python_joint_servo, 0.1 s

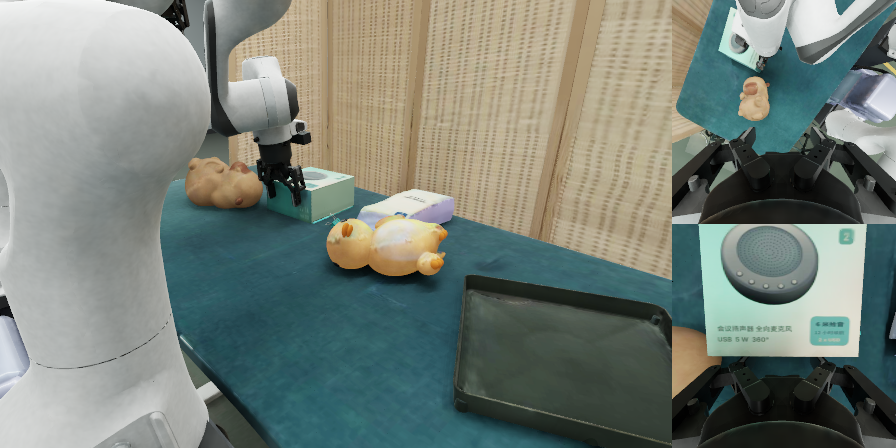R joints 21 36 18 -110 -30 149 12, 508 159 49, 15 2 -99, 7 -100 -1, 85. L joints 10 -40 0 -140 0 99 25, 333 308 402, 0 0 -100, -86 -51 1, 85. Camera -55 -596 364, 65 66 -38, 71 -70 0
right.servo_j([0.369, 0.632, 0.323, -1.918, -0.527, 2.607, 0.208])
right.gripper.move(0.085)
left.servo_j([0.176, -0.703, 0.000, -2.443, -0.003, 1.735, 0.428])
left.gripper.move(0.085)

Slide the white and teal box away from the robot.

right.servo_j([0.354, 0.686, 0.335, -1.822, -0.505, 2.538, 0.141])
